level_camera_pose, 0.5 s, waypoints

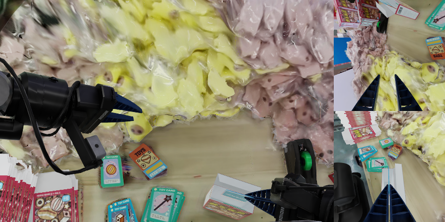R 180 683 106, -69 67 27, 32 -5 95, 1. L -72 598 265, 78 62 12, -59 78 -21, 29. Camera 906, 0 91 41, 100 0 0
R545671277431567527532495595001 L482650316578562512441578479029

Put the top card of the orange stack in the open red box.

R545681276432566530532491594000 L482650316578562512441578479028
